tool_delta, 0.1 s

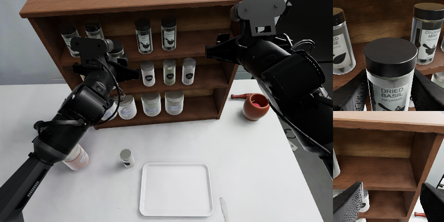R 152 273 397, -4 33 94, 100 -5 6, 63. L -142 348 427, 13 24 96, 99 2 -14, 43. Camera 778, -2 81 58, 100 2 0

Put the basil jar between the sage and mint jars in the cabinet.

R500500500500500500501 L523496498513505495457
